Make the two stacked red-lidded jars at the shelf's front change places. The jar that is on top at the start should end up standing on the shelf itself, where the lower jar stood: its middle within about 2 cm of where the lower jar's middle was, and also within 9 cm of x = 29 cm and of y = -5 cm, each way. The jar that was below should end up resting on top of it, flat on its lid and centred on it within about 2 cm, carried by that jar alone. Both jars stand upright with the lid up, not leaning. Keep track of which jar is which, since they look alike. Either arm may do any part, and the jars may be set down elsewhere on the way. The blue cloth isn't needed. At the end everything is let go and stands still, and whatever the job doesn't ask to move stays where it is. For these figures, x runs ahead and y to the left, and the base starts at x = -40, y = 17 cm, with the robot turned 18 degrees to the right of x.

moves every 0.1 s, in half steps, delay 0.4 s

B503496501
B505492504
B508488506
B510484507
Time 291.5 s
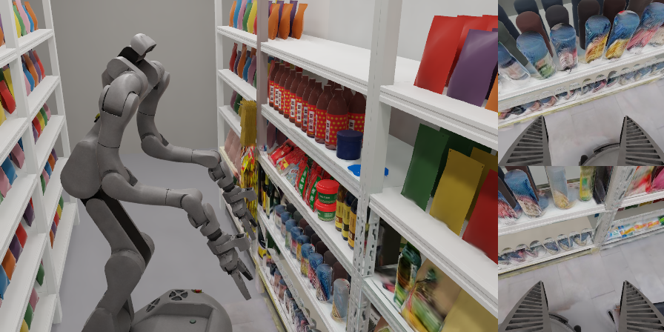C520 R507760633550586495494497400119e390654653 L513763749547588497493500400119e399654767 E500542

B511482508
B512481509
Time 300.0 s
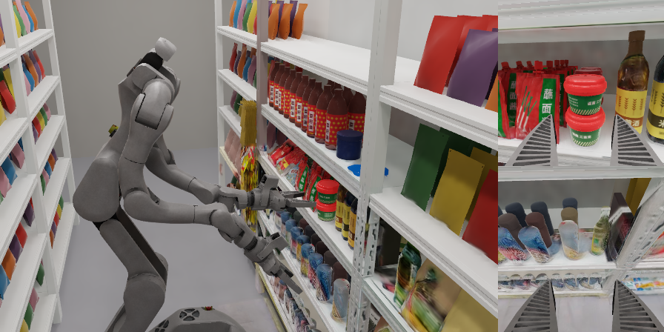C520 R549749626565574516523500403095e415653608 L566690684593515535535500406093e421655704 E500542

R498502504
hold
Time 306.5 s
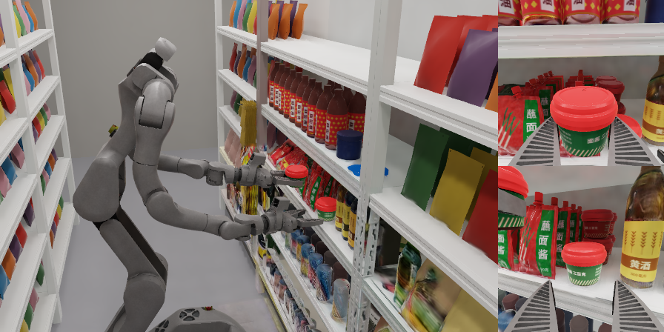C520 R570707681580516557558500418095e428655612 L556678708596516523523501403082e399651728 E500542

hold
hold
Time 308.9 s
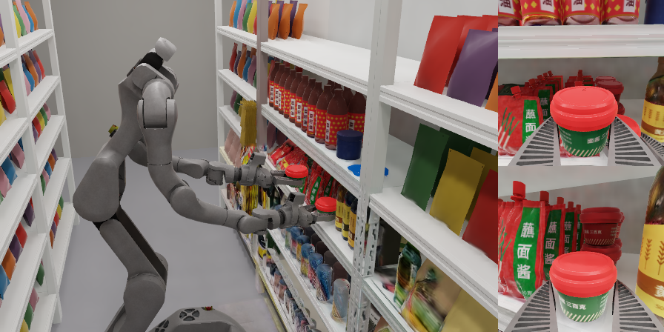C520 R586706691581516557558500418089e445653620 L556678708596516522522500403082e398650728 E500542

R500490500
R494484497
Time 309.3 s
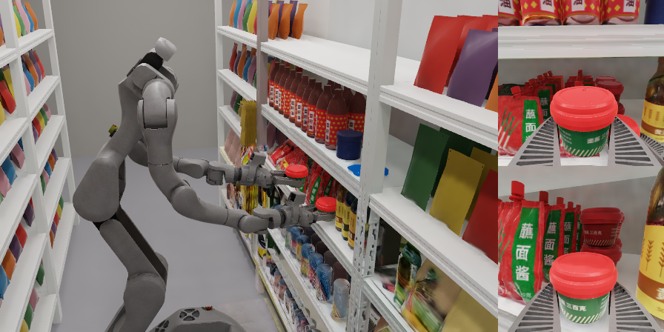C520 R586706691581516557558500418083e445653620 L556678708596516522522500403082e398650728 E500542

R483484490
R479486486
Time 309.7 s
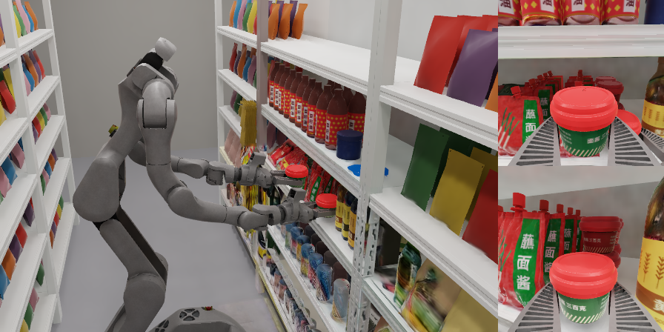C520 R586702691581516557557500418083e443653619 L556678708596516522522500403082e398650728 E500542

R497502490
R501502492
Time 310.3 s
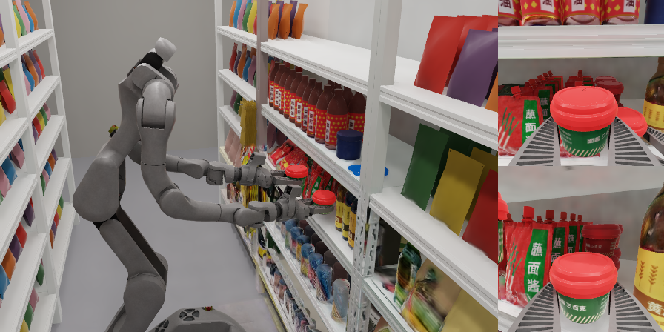C520 R582698690580516557558500419083e437654617 L556678708596516522522500403082e398650728 E500542

hold
hold
hold
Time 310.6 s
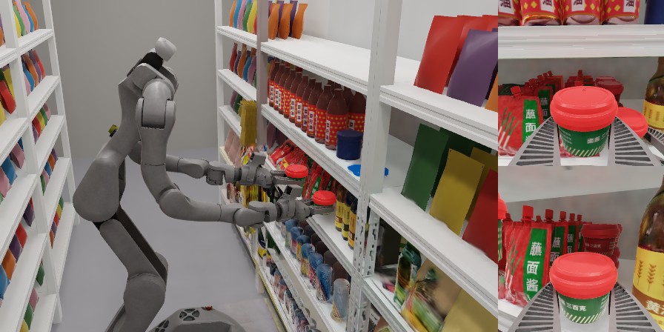C520 R582699689581516557558500418083e437654617 L556678708596516522522500403082e398650728 E500542

hold
R491500493
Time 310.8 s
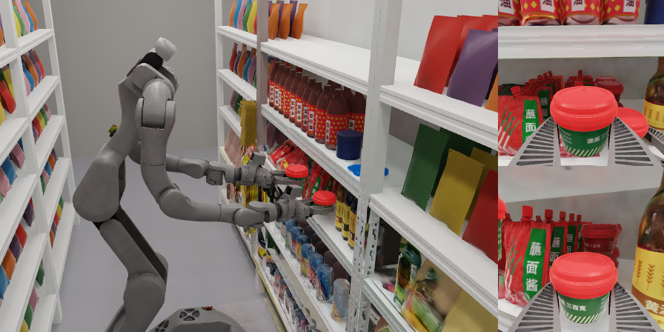C520 R582698689581516557558500418083e437654616 L556678708596516522522500403082e398650728 E500542

R481500486
R476502483
R476502483
R476500481
R478500480
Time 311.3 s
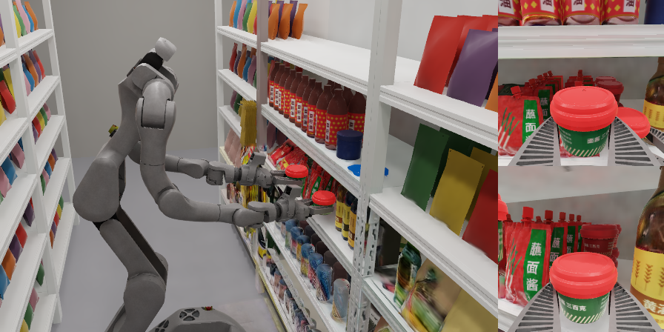C520 R581698688581516557558500418083e435654616 L556678708596516522522500403082e398650728 E500542

R480498480
R482496478
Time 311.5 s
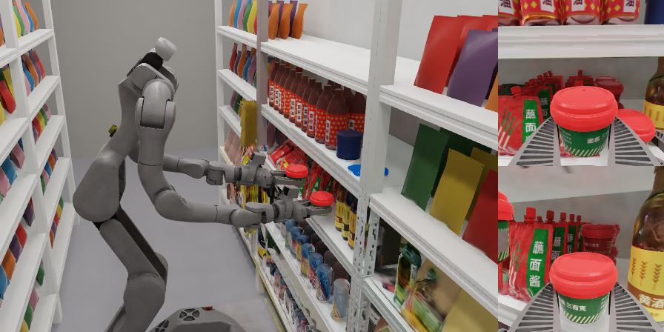C520 R579698686581516557558500418083e433655615 L556678708596516522522500403082e398650728 E500542

R486492476
R488490477502498500490
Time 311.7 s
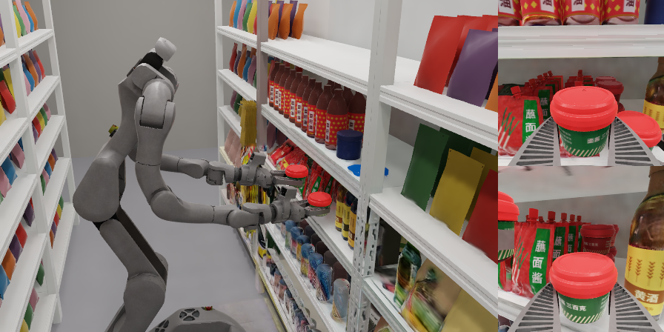C520 R577698685581516557558499418083e430655613 L556678708596516522522500403082e398650728 E500542

R490488477
R495488475
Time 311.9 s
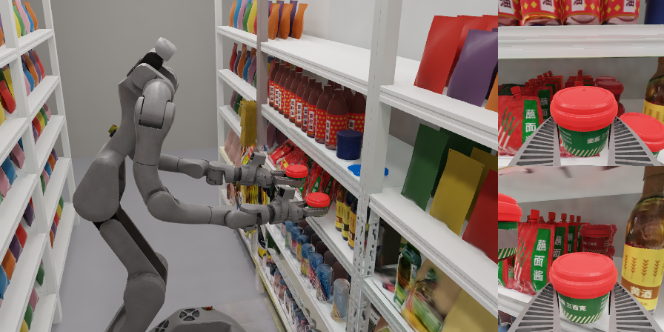C520 R575698682581516557558499418083e428655612 L556678708596516522522500403082e398650728 E500542

R497488476502498500490 L503508492
R499486476 L506516485500498500490
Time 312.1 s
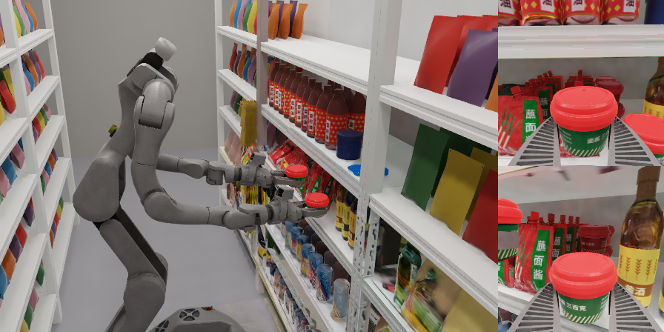C520 R573697680580516557558499419083e426655610 L556678708596516522522500403082e398650728 E500542

R501484476 L508520481500496500490
R500484478500498502490 L510516483
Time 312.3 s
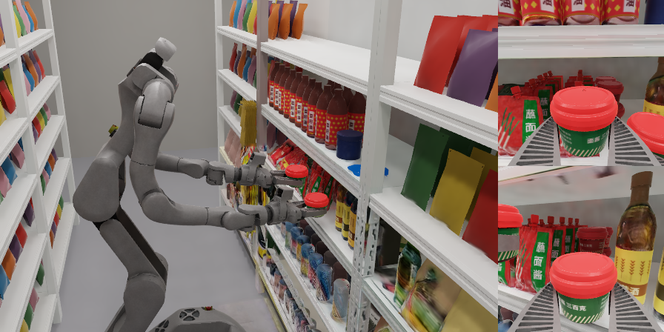C520 R573695678580515558559499419083e425655608 L556678708596516522522500403082e398650728 E500542

R498486478 L510514483502496500490
R498484478 L510514481502494500490
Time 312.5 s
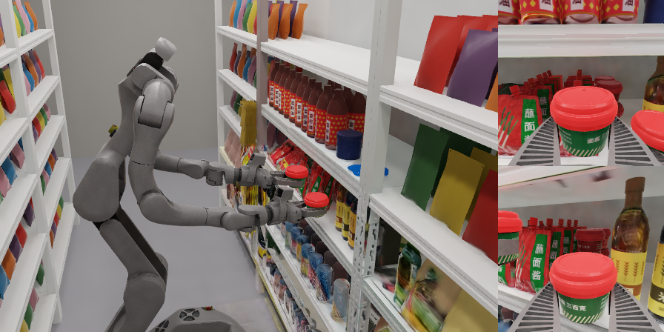C520 R573694675580515559559500420083e425655607 L556679706596516522522500403082e399651727 E500542

R498486478502498500490 L510514479
R501486476 L510514481500496498490
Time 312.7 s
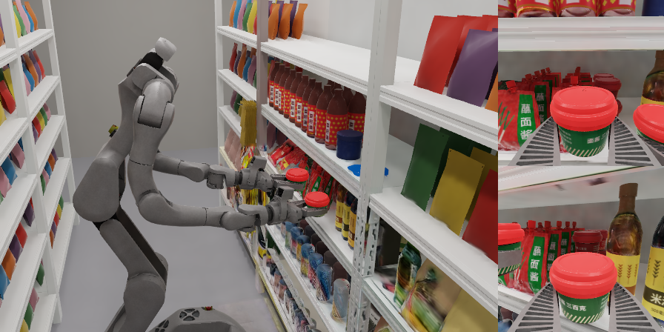C520 R573692673579515559560500420083e424655605 L557682704596517523523499403082e401652725 E500542

R501484476500498500490 L510514483
R500484478 L510516481502496498490
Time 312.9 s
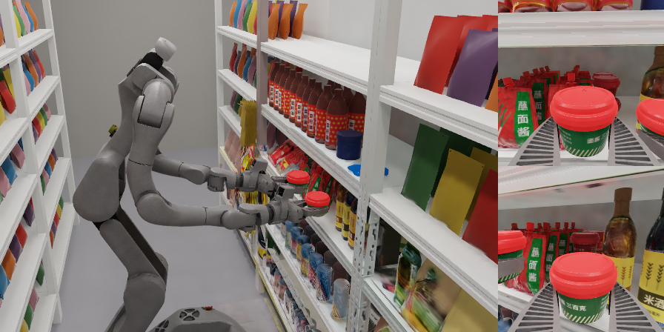C520 R573691670579516559560499420083e424655604 L558683703595517525525500403082e402652723 E500542

R500484478502498500490 L510514481
R500484478 L510514479500496500490
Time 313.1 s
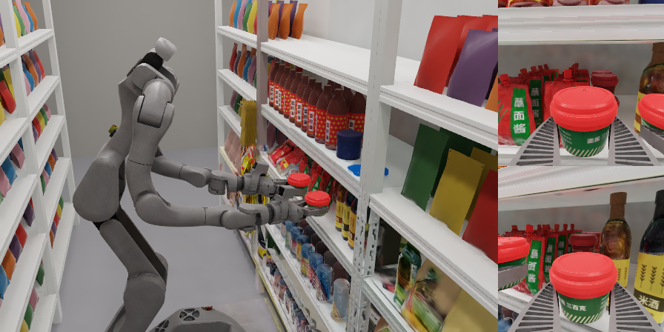C520 R573690668579516560561500421083e423655602 L558685700595517526526500403082e405653721 E500542

R500484478502498500490 L510514479
R498484478 L510514477502496498490
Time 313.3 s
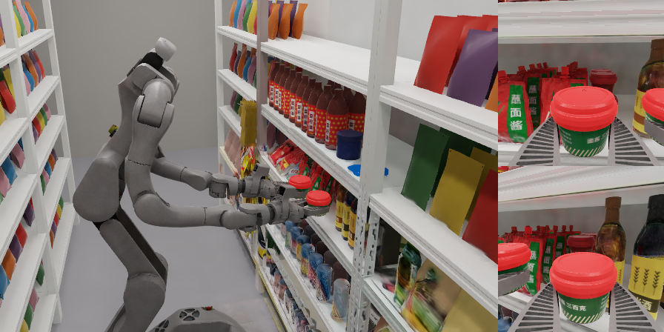C520 R573688665578516560561499421083e423655600 L559687699595516527527500404082e407654720 E500542

R500486478500498500490 L510514479
R500486478 L510514479500498500490
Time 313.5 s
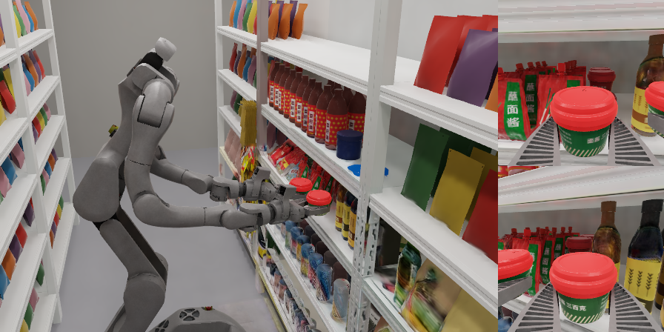C520 R573686663578515561562499421083e423655599 L560689697595516528529500404082e409654718 E500542

R499490486 L510512479500496500490
R498496496 L510512479
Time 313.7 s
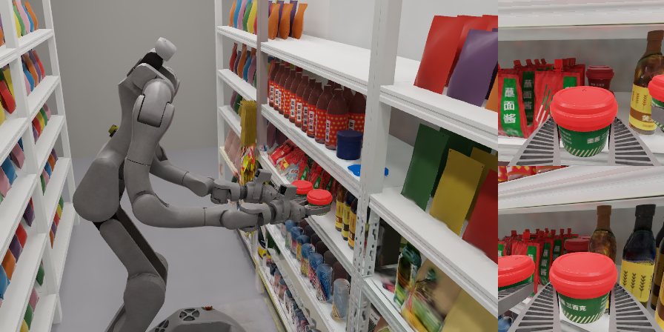C520 R573685661577515562562500422083e423655597 L560691695594516529530500405082e411655716 E500542

L512512477
L512512479502496498490e527500471
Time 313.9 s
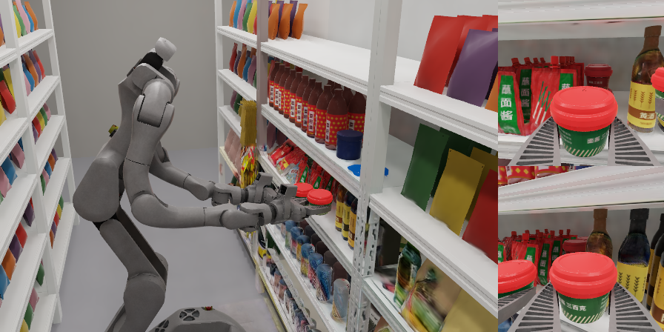C520 R573683658577515562563499422083e423654596 L561693693594516530531500405082e414655714 E500542

L514512479e531498469
L518514480
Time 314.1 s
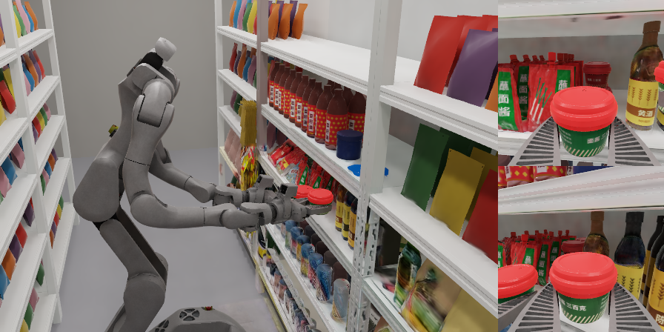C520 R573683657577515562563499422083e423654595 L562695691593517532532500405082e416655712 E500542

L522512486500496500490
L523510488
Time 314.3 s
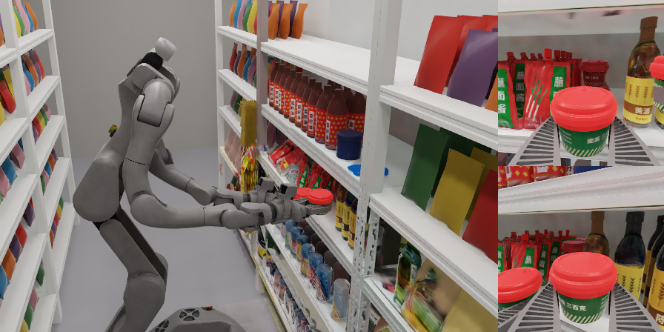C520 R573683657577515562563499422083e423654595 L563697689593516532533500406082e418655710 E500542

L527506489
L529506495
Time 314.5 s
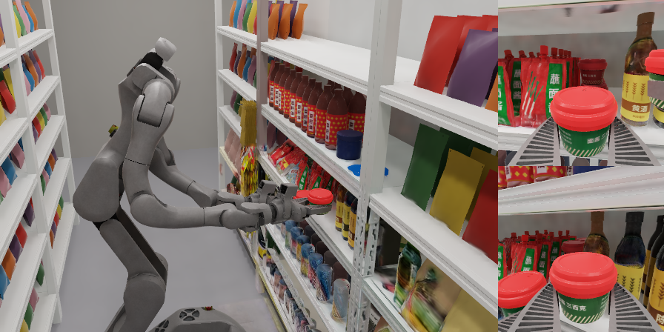C520 R573683657577515562563499422083e423654595 L564699687593516533534500406082e421655707 E500542

L528506499500498498490
L528506501
